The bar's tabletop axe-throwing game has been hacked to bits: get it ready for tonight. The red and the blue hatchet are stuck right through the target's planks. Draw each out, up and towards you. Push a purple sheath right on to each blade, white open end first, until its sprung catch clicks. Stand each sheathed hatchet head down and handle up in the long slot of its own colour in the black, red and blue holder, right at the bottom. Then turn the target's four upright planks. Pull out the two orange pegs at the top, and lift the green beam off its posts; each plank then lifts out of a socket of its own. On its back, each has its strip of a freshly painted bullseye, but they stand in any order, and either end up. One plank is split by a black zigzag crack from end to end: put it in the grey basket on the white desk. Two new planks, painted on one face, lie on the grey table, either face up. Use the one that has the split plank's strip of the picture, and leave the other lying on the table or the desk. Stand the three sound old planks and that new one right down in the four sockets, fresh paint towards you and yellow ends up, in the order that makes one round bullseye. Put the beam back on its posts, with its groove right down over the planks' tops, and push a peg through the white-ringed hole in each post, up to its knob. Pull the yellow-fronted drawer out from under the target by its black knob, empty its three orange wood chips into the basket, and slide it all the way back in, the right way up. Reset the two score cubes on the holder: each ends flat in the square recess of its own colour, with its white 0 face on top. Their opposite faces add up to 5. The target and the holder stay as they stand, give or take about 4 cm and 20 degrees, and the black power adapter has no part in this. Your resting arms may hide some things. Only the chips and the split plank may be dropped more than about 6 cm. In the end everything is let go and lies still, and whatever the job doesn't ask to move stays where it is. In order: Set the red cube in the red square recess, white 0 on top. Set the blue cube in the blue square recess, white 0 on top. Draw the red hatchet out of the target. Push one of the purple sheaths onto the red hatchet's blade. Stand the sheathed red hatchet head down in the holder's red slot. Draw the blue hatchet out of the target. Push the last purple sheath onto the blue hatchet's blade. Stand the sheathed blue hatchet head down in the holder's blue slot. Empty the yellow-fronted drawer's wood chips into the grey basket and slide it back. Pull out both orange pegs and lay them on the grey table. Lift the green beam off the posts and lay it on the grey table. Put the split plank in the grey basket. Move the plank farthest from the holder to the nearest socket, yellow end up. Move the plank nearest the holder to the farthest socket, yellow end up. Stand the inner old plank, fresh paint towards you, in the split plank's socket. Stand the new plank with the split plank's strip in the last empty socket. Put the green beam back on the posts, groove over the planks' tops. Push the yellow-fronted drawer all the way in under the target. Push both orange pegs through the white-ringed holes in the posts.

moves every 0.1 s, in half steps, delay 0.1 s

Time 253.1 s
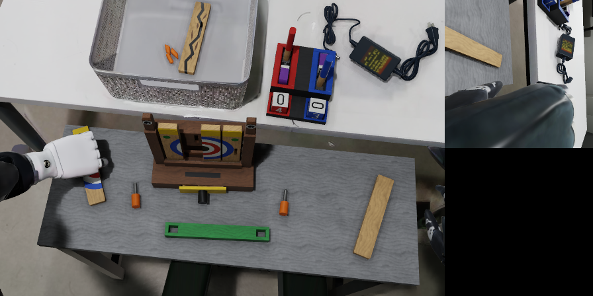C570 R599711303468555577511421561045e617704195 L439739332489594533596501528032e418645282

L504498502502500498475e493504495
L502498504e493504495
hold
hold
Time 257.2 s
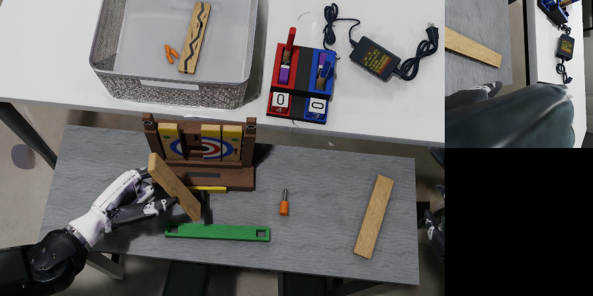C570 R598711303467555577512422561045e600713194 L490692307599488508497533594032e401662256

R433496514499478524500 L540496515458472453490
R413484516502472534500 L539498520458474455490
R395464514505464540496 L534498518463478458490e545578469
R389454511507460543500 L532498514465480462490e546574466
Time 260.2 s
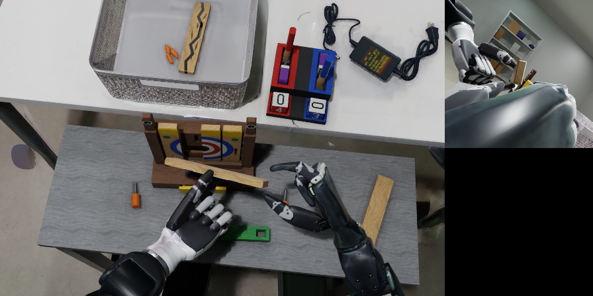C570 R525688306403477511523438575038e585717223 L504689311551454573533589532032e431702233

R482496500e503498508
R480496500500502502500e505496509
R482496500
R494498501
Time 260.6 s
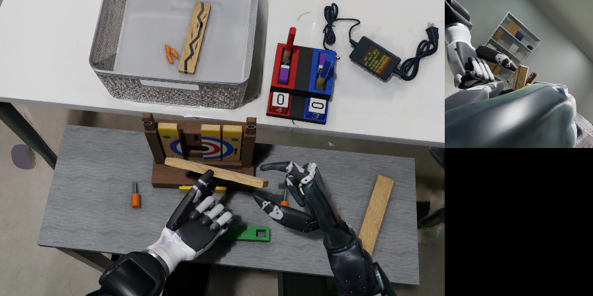C570 R522687306404476512525439575038e584717224 L504689311551454573533589532032e431702233

R498500500
R498500500500500498465
R498500500500500498465e508498503
R498502498500498500493
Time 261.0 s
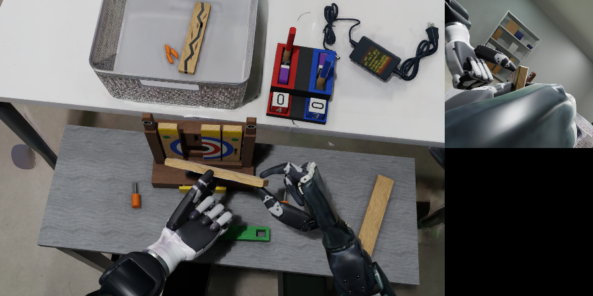C570 R522687306404476512525439575013e585717224 L504689311550454573534588532032e431702233

R500502498500498500493
R500502498500500498493
R498500498
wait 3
R500500500 L500500500500498500525
L498502502500498500525
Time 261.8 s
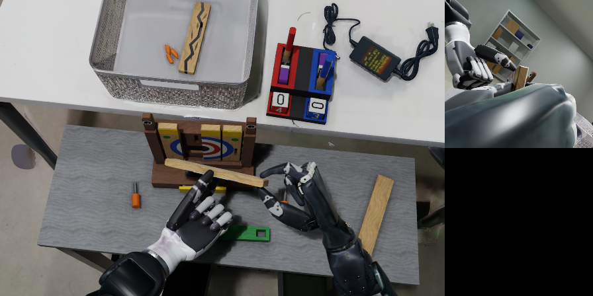C570 R522687306403477512524438575012e586717225 L504689311551454573534589532032e431702233

R500502500 L500502500500500500519
L498500500500500500505e525516477
L498502500e531518474
Re515494508 L496504502
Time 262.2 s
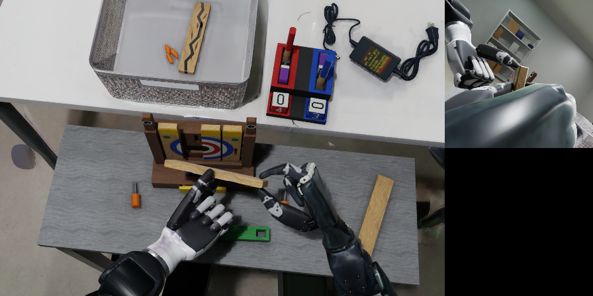C570 R521687306403477511524438575012e586717225 L504689311550453573535588532044e432703230

Re517494510 L488512483
R504500504 L476518465
R487484506500496504493 L459518462509496511500
R466468504499488508493 L452516467519494522500e478496432
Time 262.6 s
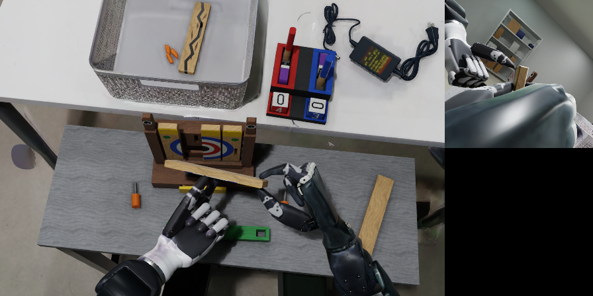C570 R521687306403477511523438575012e587716227 L500691307549453573532588535044e431703224

R440446503501476508493 L448512470524494535500e475492439
R418430502503468508493 L444514470527492543500
R410424503502464500493 L442518473528494553500
R408424503501460492493e486456606 L444528472527494559500
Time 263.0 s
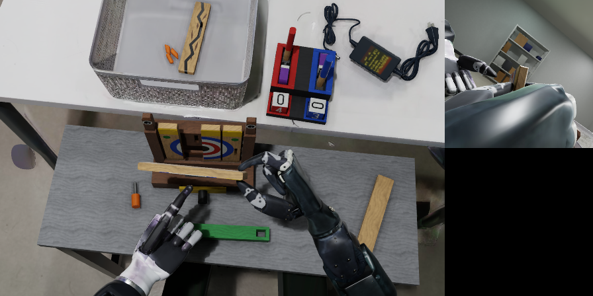C570 R509678307404474494511441580012e584712238 L489692303559454566503583555044e424701215

R417432516497464476493e500436619 L451536474524498564500
R425440531495472460493 L455542475520500564500
R443450543492486451493 L453548479516500567500
R455454548494496446493 L453554481514502569500
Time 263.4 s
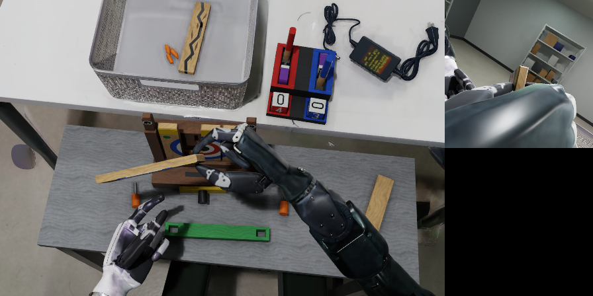C570 R495670312403494477483451586012e583701258 L481697298575471559470564570044e416695210

R470464538497502458493 L452558486512504571500
R479468525502504470493 L448560490510502571500
R484484514501504476493 L447556498510502569500
R499494524501510474493 L446554504512504569500
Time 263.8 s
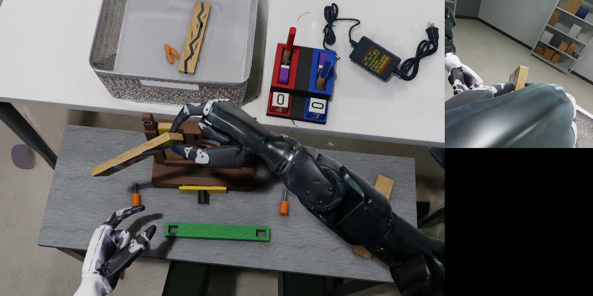C570 R487669315404513475472464589012e585681274 L474705296584502554449535578044e409689209

R513486541508514467493e545308573 L444546517514504571500
R511482541510514465493 L441540525516504569500
R504482534510512465493 L444516539524504566500
R499484524508512467493 L445504549528504565500
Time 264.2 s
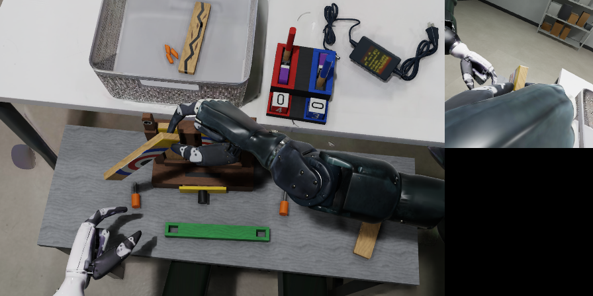C570 R488672319407533482472473592012e589652285 L465712298579533551446499584044e403683214

R498494518508512465493e454346521 L456484554531504557500e478472553
R500498516510512463493 L464472555532504551500e480474553
R497498512510510463493 L472458556534504552500
R497504508510510463493 L472450556536502552500
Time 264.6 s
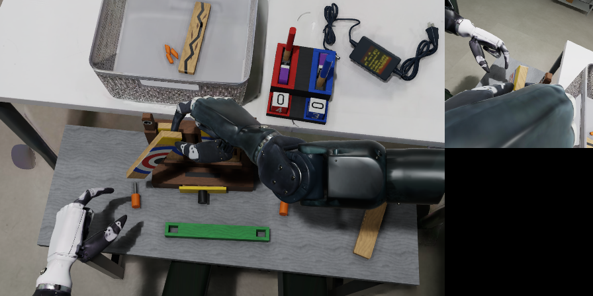C570 R489677321417554488475482595012e580628288 L460708306568549555460462583044e398678222

R503510510510510463493 L472446550539502554500
R505510507510508463493 L469446544537500558500
R509508509510508465493 L470462532526494547500
R509508511512508466493 L471474524518492534500e534560434
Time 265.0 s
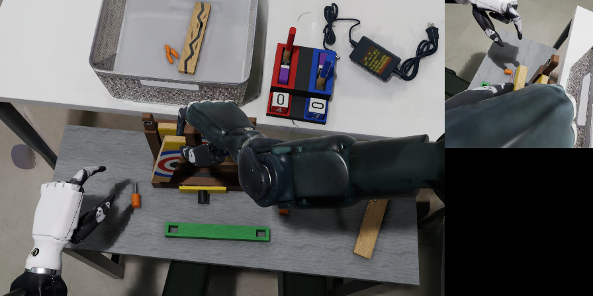C570 R492682321432573494478488597012e566613286 L459698313552557564488431571044e398676226

R512510515512508468493 L443498515512478535500e551574418
R514512516510508469493 L429508512510476547500
R508506519509504477493e430464472 L427508513506474538500
R502498520509500487493e447474476 L430508508503476528500e528530462
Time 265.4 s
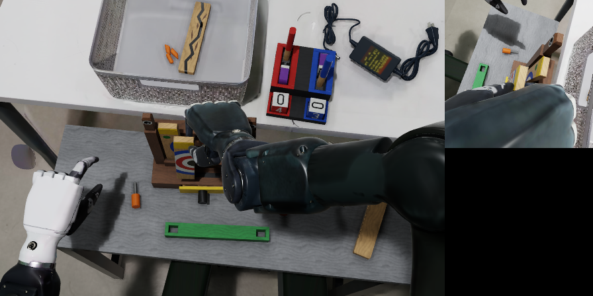C570 R495686323447585500481488598012e554605282 L452699315530565570505426567044e403684216

R500494514505500493493 L444506507502478516500e527526469
R503494512504502496493 L460504503501484506500
R507496509 L472500503502488502500
R511498509e487490491 L474496505502488502500e515514488
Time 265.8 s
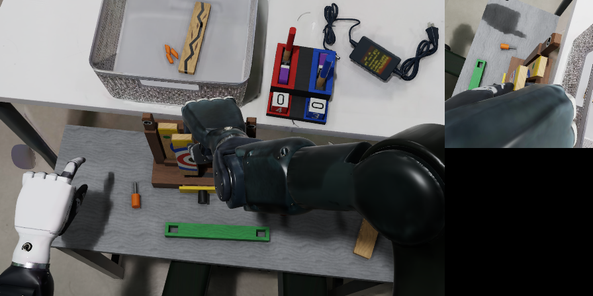C570 R494686324449586500480488597012e548602279 L448702315520567571508427567044e406687213

R511498511e487490491 L476492505504490500500e515514488
R507494509 L478492505504490498500
R505496505 L476494505504488498500
R505498505 L476492505504488498500
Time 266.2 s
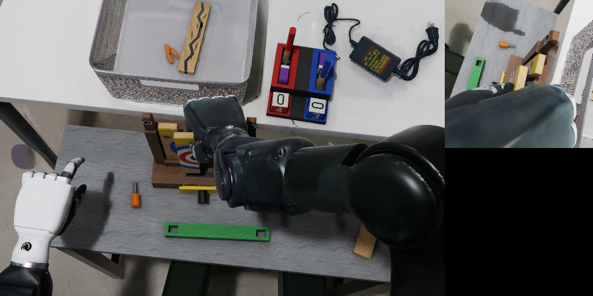C570 R494686325450586501481487597012e547601279 L447701315519567571508427567044e406687212

R504500504 L484496502502492500500
L490496501
L494498501
hold
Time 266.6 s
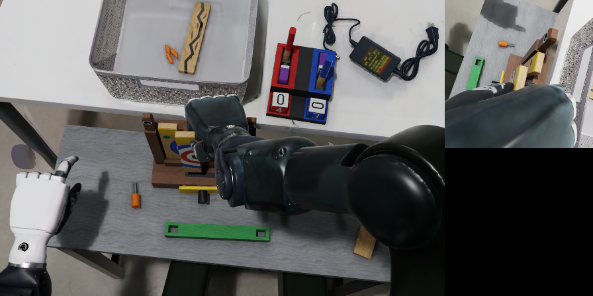C570 R495686325450587502481487597012e547601279 L445701315517567572505426567044e407688211

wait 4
R503498510504500504493
R506498515507502505493
R507502521e485500496
R507506523498500500493e477498493
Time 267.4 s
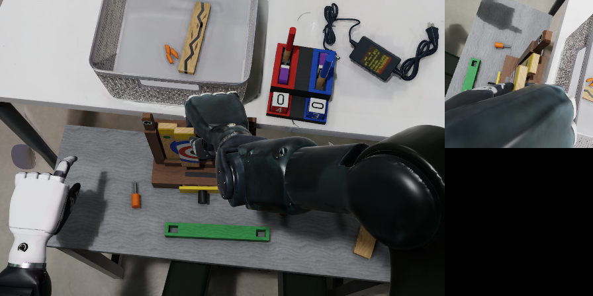C570 R496685328447585505483484597012e546601278 L445701315517567572505426567044e407688211

R500504518
R492496515
R498500514
R499502510
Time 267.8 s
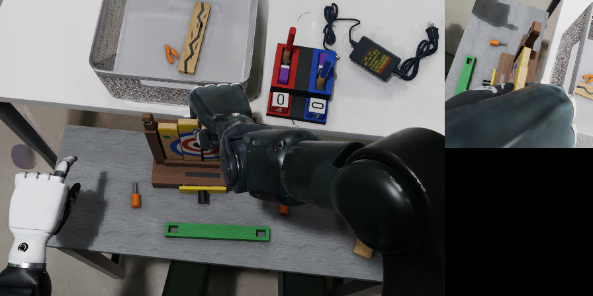C570 R496685331448585504483485597012e544602278 L445701315517567572505426567044e407688211

R501510506
R500516504
R502514502e490508501
R502510502e490504499
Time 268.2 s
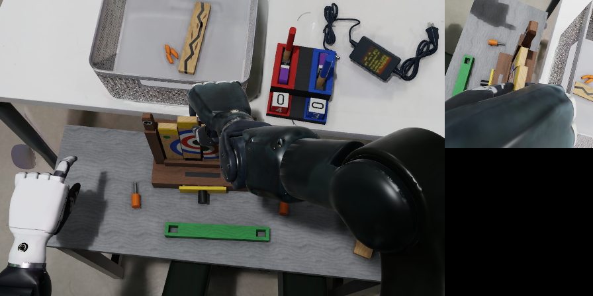C570 R496687332448585503482485597012e544603278 L445701315517567572505426567044e407688211

R500504502
hold
hold
hold
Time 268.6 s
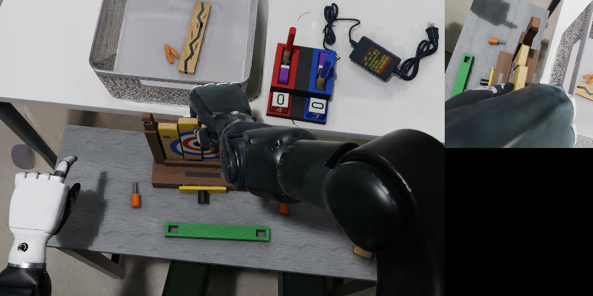C570 R496688332448586503482485597012e543603278 L445701315517567572505426567044e407688211

hold
R500500498502502500493
R500498496
R500502498
R500504500
R500508500
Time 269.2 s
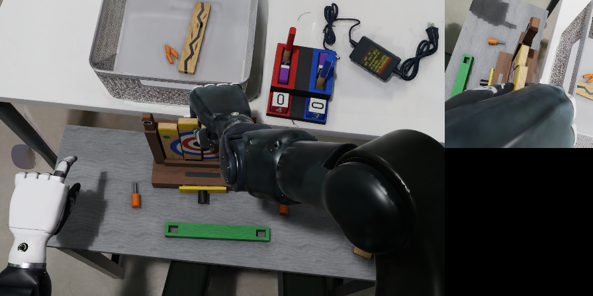C570 R496688332448585504483485597012e542603278 L445701315517567572505426567044e407688211

R500510500
R502510500
R502510500
R502510500
R502510500
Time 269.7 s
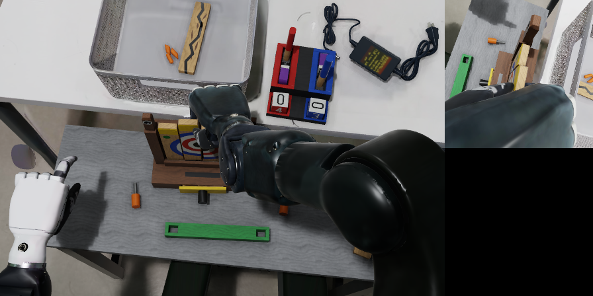C570 R496689332448586504483485597012e542604279 L445701315517567572505426567044e407688211

R502514500
R500518500
R500520500
R500516500
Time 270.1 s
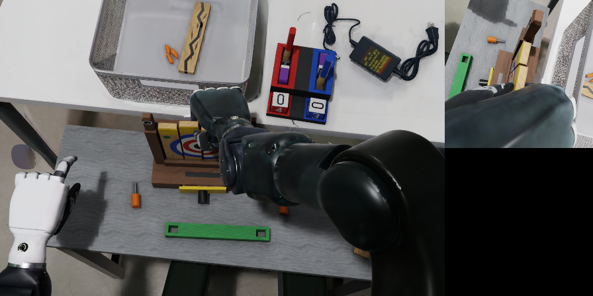C570 R496691332448586504483485597012e542606279 L445701315517567572505426567044e407688211

R502512500
R502512500502502498493
R502508500
R500506500
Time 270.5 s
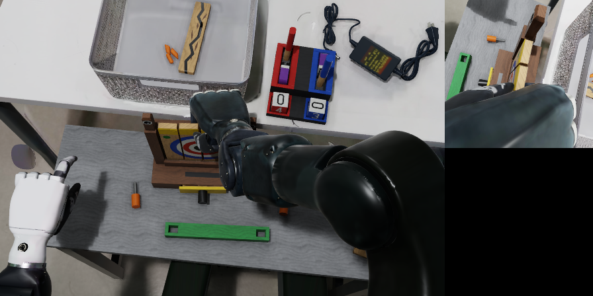C570 R496693332448585505483484597012e542607280 L445701315517567572505426567044e407688211

R500500500
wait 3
R500500500500500500526 L516510500494502499500
R500498502500500502526 L532520498490504499500
R500498502500500502513 L567536490480510498500e537532508
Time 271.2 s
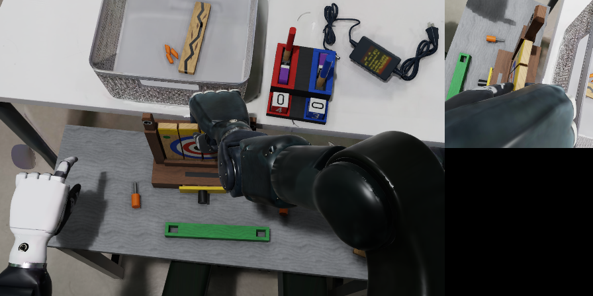C570 R496693332448585505483484597024e541607279 L446704315517570570505429570044e409690212

L595546485471514497500e552544512
R502476498 L614546477467518494500
R502454496 L619542470465520496500
R486430486505488505500 L619538470464520500500e564542533
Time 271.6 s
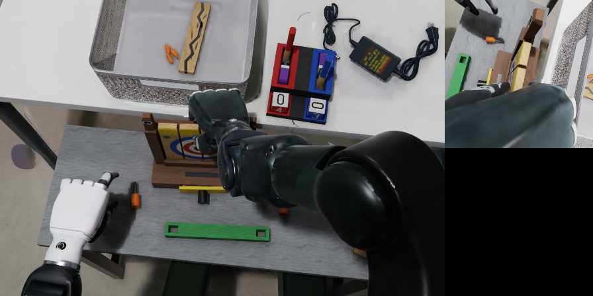C570 R495690331448585505483484597025e542605279 L465715309523585548513448584044e417696215

R471418477509478511500 L619536470464518500500e581548535
R459424459513466523500 L618530474467516496500
R453432445516460530500 L610526479469514496500
R460432436517460538500 L595520483474512499500e583532535
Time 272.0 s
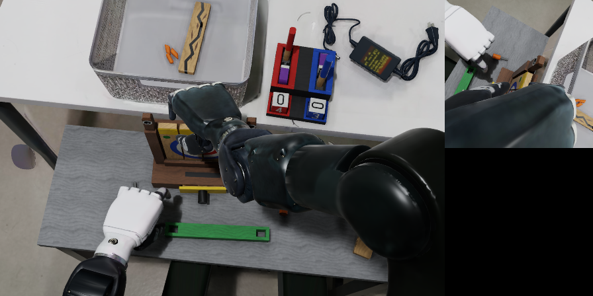C570 R486676323436577499464472589025e547598277 L485724303525594522523472593044e430703221

R464430434517460544500e575508521 L589516484476512499500e592532525
R481422438518466552500e596528531 L584514478475510497500
R502422445515472559500 L574512481480510498500
R533426458515480561500 L555516486486508500500e563514505
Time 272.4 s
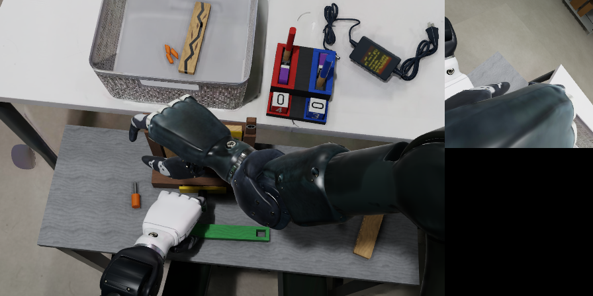C570 R478660309416552488455444569025e561602281 L500728298525597504530488595045e444708225

R550424462517484562500e619580534 L535522490490504499500e561514487
R579436471519494562500e663636533 L521514491494502497500
R612452491520506564500 L507508493
R649498515519522556500 Le532506484
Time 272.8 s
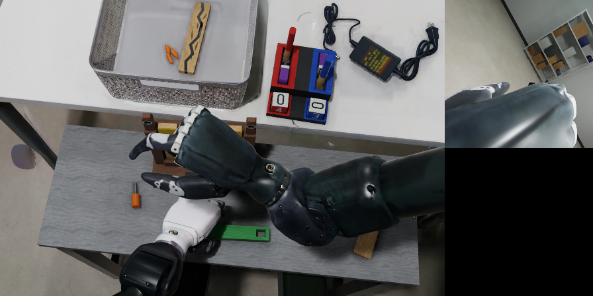C570 R487641297403514481479415548025e583620284 L505729297526596500531491595045e452709225

R664532523518534546500 Le540508481
R663572529513546529500 L505502495
R657600536510554515500e623682401
R640622540498554498500
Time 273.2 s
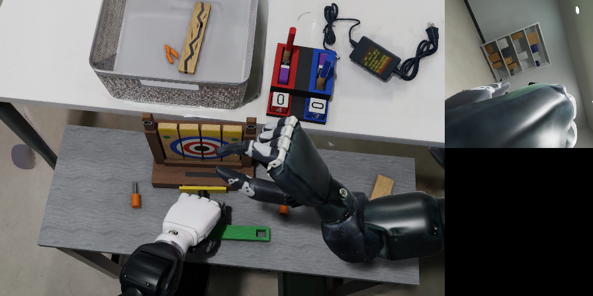C570 R513644300401491504510405530025e608651277 L505729297527596500531491595045e456710223

R622632542488554487500 Le531504488
R611620537486550482500e564576410 Le533504486
R609610536484548482500
R608616532480544480500
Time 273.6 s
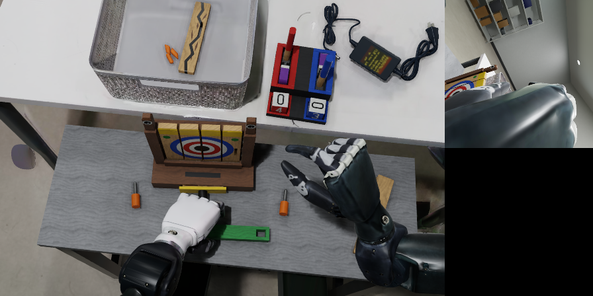C570 R534665309407501538512406532025e621670260 L505730297526596500532492594045e458710222

R606610526478542480500e540590378
R611598519478542480500e525632332
R624632506464544482500
R632648491458546483500
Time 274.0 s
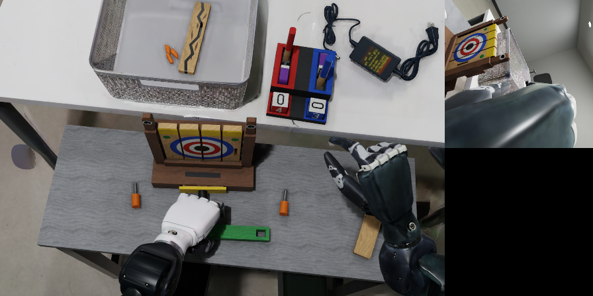C570 R553677316422516560508407536025e626684240 L505730297526597500532492595045e459710222

R631644481460544485500
R617634464462540488500
R612614461466536486500e471550376
R607598453470534485500
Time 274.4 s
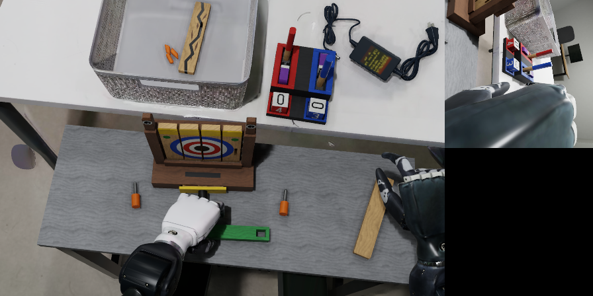C570 R579696314446537576511414550025e624697216 L505730297526597500532492595045e459710222

R600592444472532485500
R579570448478524486500
R557550457483516490500
R531532470489508493500
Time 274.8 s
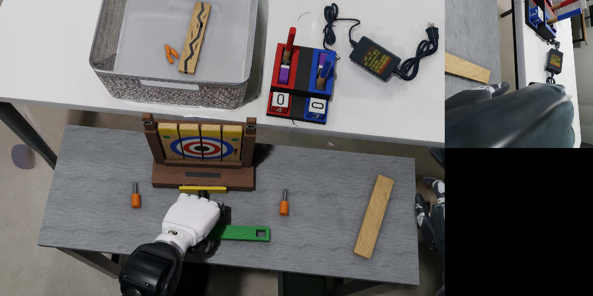C570 R595708306463552578512420559025e621701201 L505730297526597500532492594045e459710222

R520518482493506495500e476514471
R515514488495504495500e471520475
R507516487496504498500
R499516490
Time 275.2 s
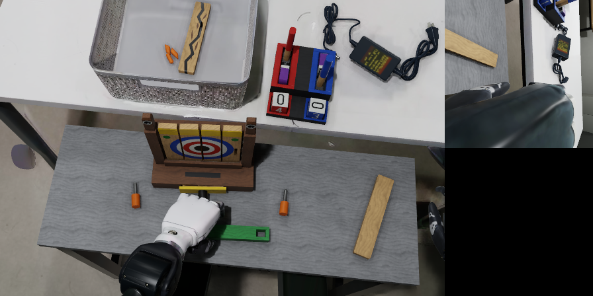C570 R599710304469554578511421560025e618703196 L505730297526597500532492595045e459710222

R501508494
hold
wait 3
L500512500
L502522500
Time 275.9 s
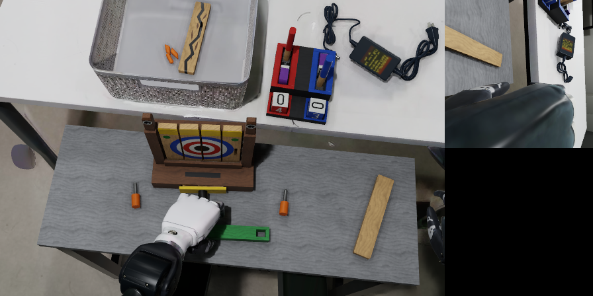C570 R600711303469555577512421561025e617703195 L505731297525597499532492595045e459710221

L504524500
L504520500
L504512500
L502512500
